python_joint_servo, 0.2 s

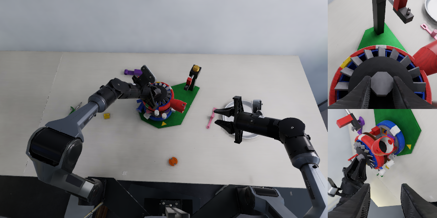R joints -8 66 -40 62 56 25, 253 -155 244, 41 71 -57, -67 -19 -71, 35. L joints -18 100 -62 -57 32 80, 383 77 176, 40 -58 -71, -82 -57 0, 24. Camera -17 24 871, 42 2 -91, 5 -100 0
right.servo_j([-0.147, 1.153, -0.691, 1.083, 0.986, 0.433])
right.gripper.move(0.035)
left.servo_j([-0.319, 1.745, -1.083, -0.991, 0.557, 1.403])
left.gripper.move(0.024)

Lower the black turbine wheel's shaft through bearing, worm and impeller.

left.servo_j([-0.318, 1.747, -1.085, -0.982, 0.557, 1.385])
left.gripper.move(0.035)
